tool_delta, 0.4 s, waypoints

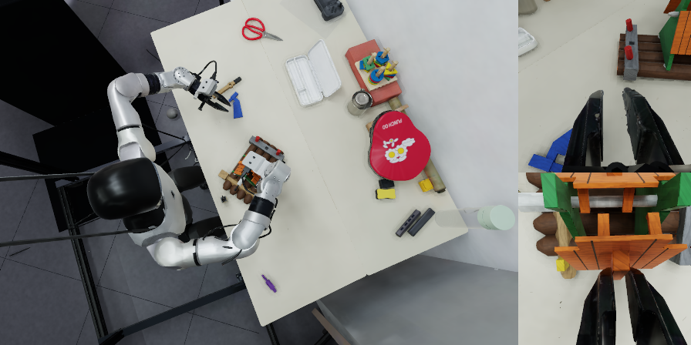R 18 923 165, -22 97 14, 55 0 84, 9. L -110 918 400, 82 37 -43, -47 0 -89, 16. Camera 1040, 0 98 19, 100 0 0

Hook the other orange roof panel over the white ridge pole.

R508501506499499501491 L500500500500500500501
